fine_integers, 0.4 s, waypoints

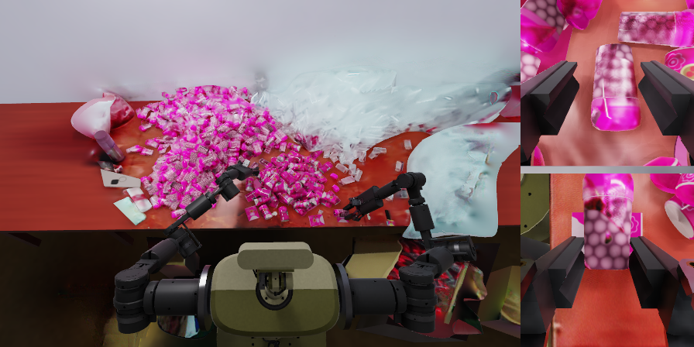R 421 -368 31, 1 42 -91, 100 -2 0, 34. L 697 89 26, 63 -34 -69, -51 -86 -5, 49. Camera -116 18 1269, 53 2 -85, 0 -100 -2
42138,-36850,3081,-19971,-19625,-4443,3377,69724,8855,2603,26421,-7587,11414,4868

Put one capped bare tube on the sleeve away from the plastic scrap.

42007,-36870,2332,-19959,-19639,-4417,2270,69727,8867,1796,26433,-7455,11392,5052
